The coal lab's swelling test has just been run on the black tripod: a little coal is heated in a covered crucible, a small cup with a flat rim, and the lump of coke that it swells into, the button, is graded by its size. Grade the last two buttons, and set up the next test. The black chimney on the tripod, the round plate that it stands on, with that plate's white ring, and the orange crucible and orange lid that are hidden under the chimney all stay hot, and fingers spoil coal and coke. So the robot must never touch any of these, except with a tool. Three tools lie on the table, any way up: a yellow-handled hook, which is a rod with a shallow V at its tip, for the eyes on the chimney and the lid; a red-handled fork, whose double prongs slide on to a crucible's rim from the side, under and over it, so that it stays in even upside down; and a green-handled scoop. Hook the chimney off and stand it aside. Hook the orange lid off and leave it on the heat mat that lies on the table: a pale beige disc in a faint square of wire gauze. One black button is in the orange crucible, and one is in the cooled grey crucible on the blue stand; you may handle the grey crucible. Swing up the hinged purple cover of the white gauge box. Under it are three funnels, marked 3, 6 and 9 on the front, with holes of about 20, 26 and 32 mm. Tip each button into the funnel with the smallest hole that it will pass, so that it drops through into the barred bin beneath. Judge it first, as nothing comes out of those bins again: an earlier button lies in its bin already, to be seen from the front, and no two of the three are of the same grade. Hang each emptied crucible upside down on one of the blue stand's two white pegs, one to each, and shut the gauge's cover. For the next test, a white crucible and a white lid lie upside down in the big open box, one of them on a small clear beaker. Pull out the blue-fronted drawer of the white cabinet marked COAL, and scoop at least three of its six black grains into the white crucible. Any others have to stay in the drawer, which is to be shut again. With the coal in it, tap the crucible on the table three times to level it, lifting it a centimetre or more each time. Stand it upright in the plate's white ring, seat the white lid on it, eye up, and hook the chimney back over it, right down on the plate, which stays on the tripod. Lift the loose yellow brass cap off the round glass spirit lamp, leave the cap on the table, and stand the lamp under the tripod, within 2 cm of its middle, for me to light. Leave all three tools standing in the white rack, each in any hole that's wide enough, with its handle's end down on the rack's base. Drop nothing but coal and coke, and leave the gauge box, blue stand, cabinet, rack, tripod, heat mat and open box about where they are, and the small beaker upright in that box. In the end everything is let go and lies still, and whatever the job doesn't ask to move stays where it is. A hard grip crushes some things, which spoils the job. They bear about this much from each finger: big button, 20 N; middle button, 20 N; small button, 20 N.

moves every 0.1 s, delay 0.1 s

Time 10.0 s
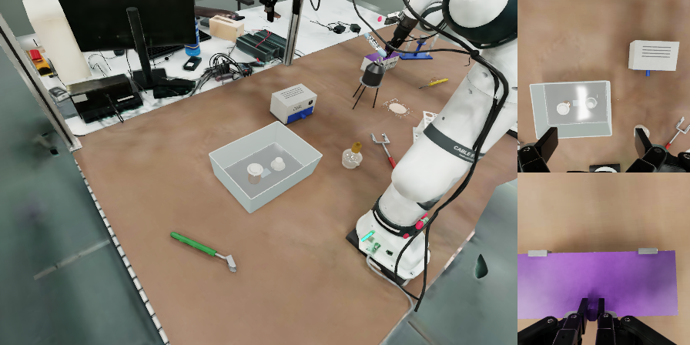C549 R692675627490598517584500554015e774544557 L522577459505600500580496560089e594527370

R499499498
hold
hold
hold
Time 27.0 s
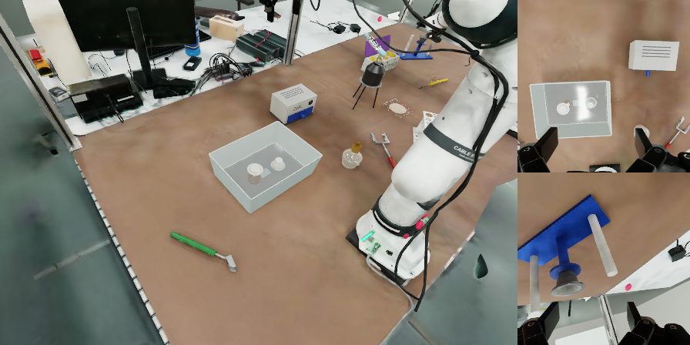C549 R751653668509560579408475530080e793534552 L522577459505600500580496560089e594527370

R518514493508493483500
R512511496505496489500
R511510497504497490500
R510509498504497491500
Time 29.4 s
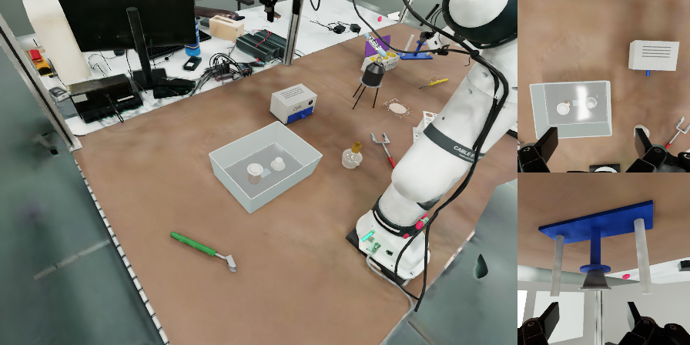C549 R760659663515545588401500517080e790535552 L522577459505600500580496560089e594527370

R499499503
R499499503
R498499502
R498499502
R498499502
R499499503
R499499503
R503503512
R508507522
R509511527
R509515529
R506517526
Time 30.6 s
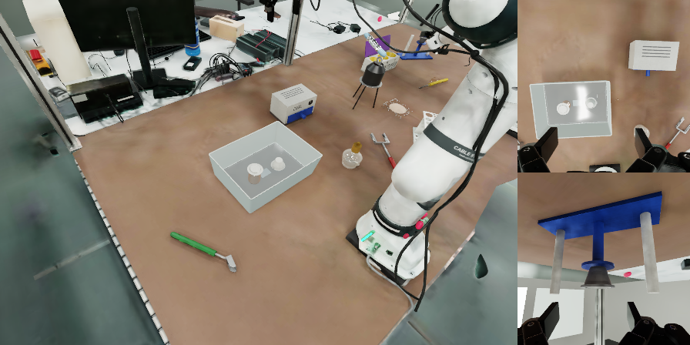C549 R762659667515543589401501516080e789536554 L522577459505600500580496560089e594527370

R503516523
R501515521
R500513519498499502500
R501512518498499502500
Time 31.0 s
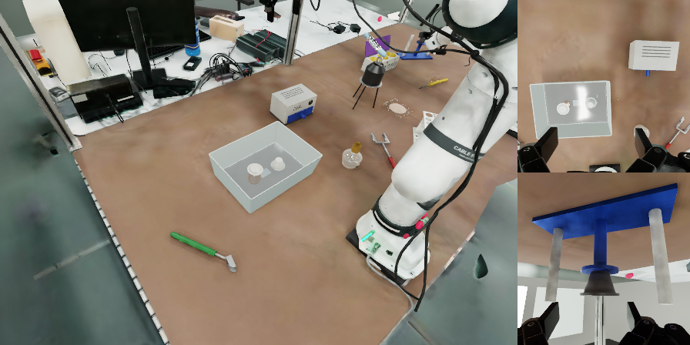C549 R764663674516543589401502516080e787539559 L522577459505600500580496560089e594527370

R501511516498500502500
R502511514498500503500
R501510513498500503500
R501510512498500503500
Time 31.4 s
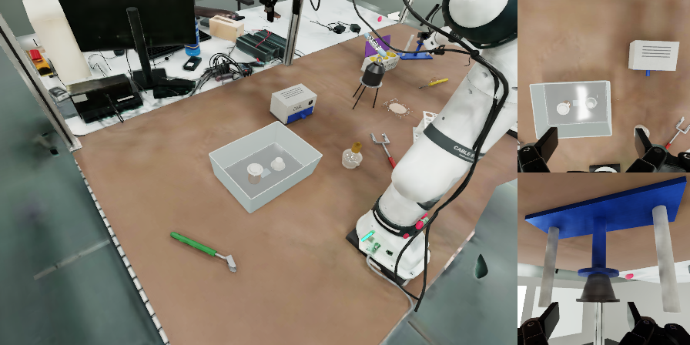C549 R764664677515543589401502516080e786541561 L522577459505600500580496560089e594527370

R501510512498500502500
R501509510498500502500
R501508508498500502500
R501507506497500502500
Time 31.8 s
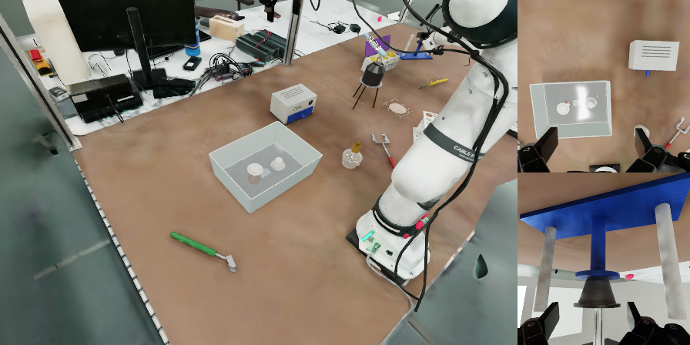C549 R764665679515542589401502516080e785542563 L522577459505600500580496560089e594527370

R500506504497500503500
R500505503498500503500
R501504503498500502500
R501504503498500502500
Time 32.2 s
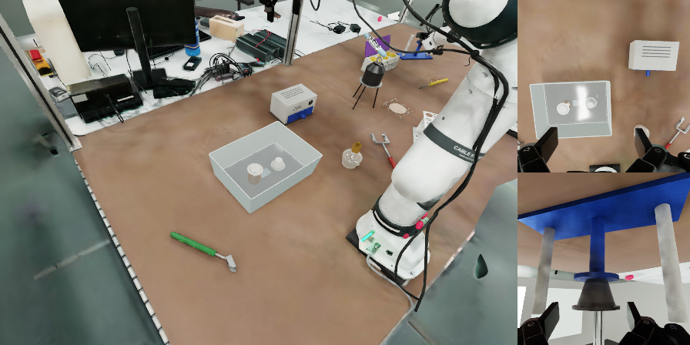C549 R764666680515543589401502516080e785543563 L522577459505600500580496560089e594527370

R501504503
R501504503
R501504503
R501504503
R501504503
R500504502
R499503500
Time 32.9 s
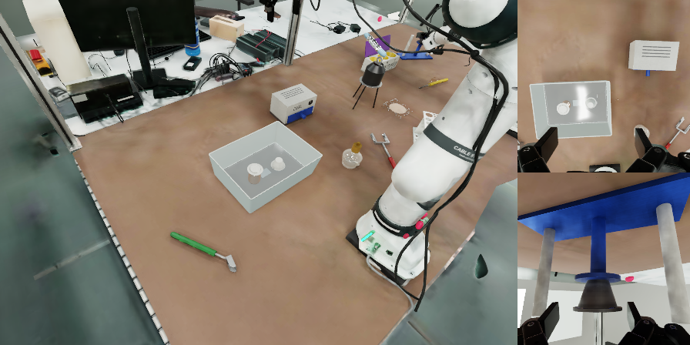C549 R765666680515544588401501516080e785543564 L522577459505600500580496560089e594527370

R497502499
R497501499
R498500499
R498499499
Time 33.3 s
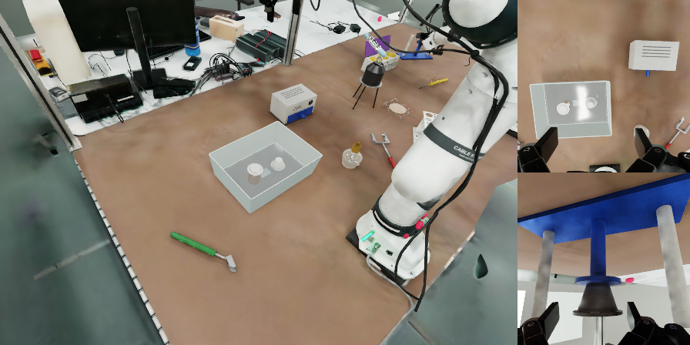C549 R765667680515545588401501516080e785543564 L522577459505600500580496560089e594527370

R499499499
R499499499
R499499499
R499499499
R498499499
R499499499500500500460
R499499499500500500460
R500499499500500500460
R500498499500500500460
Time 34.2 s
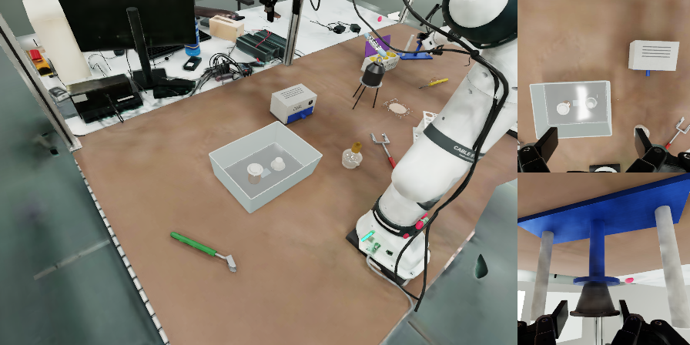C549 R765667680514545588401500516056e785543565 L522577459505600500580496560089e594527370

R500499499500500500460
R500499499500500500460
R500498499500500500460
hold
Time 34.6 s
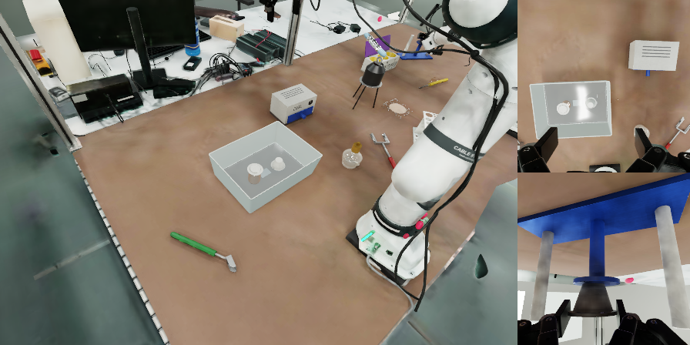C549 R764667680514545588401500516056e785543564 L522577459505600500580496560089e594527370

hold
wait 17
R501495499
R501490499
R500475498
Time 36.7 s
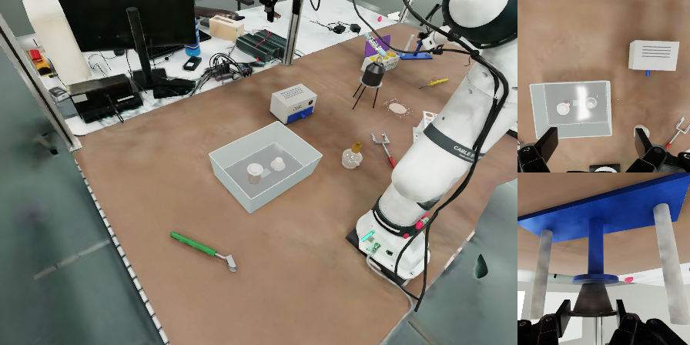C549 R764666681514545588401500516056e786543564 L522577459505600500580496560089e594527370

R500463497499501500490
R491459490494508501490
R484460483489514502490
R473466477485518503490
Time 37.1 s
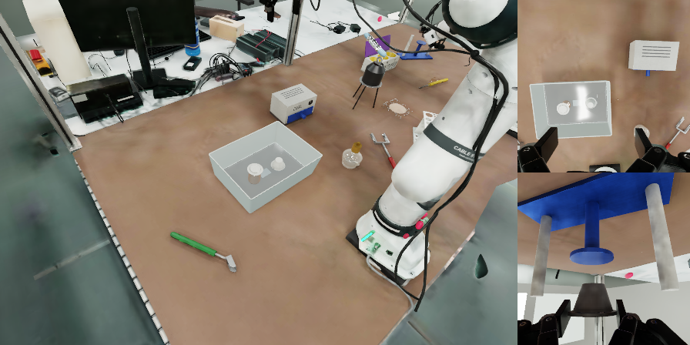C549 R763658680517547586402499520056e789539560 L522577459505600500580496560089e594527370

R463473474484518504490
R469485482488512503490
R469492483489512503490
R471497482489514503490
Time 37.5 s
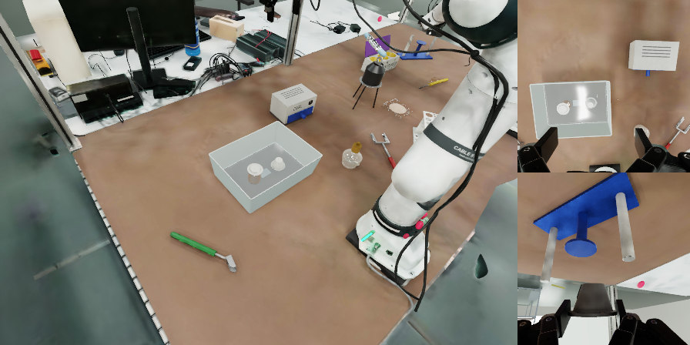C549 R754648673527561575406498535056e791534553 L522577459505600500580496560089e594527370

R473499483490514502490
R466498480490514502490
R462500478490514503490
R463503478490513503490
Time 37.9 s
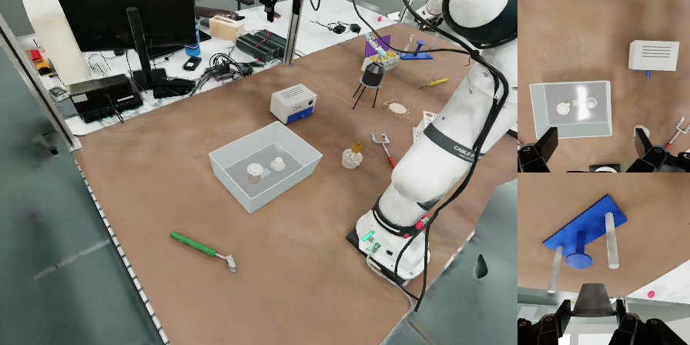C549 R746646666533569564412497548056e789534551 L522577459505600500580496560089e594527370

R460506478490513503490
R458509477490514503490
R460512479490513503490
R457513479490513503490
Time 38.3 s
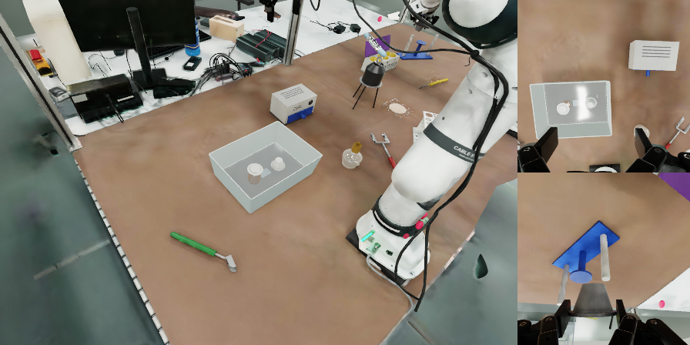C549 R736644658536576554419497559056e787535551 L522577459505600500580496560089e594527370

R456514478490512504490
R458514479491512503490
R456515477491512504490
R455516474491512504490
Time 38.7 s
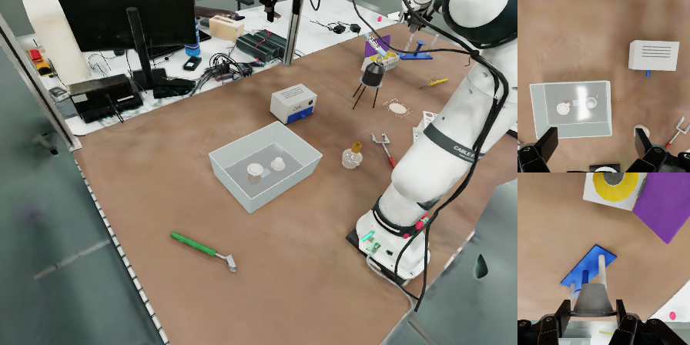C549 R725645652537582544426497567056e782538552 L522577459505600500580496560089e594527370

R457516475492512504490
R455517474493513504490
R454518472493514505490
R456519473494513505490
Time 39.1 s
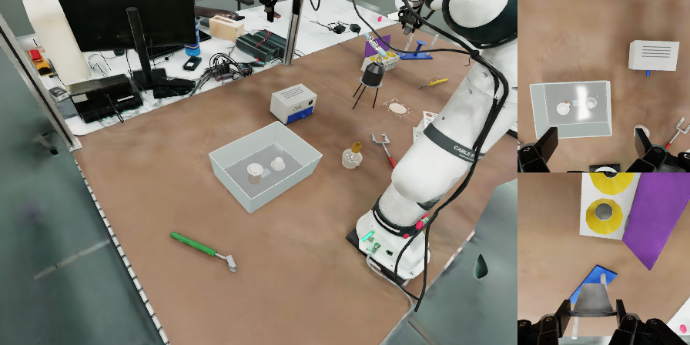C549 R713646644536587534434498575056e777541554 L522577459505600500580496560089e594527370

R455520472494513505490
R455520471494513504490
R457520472494512504490
R456521471494512504490
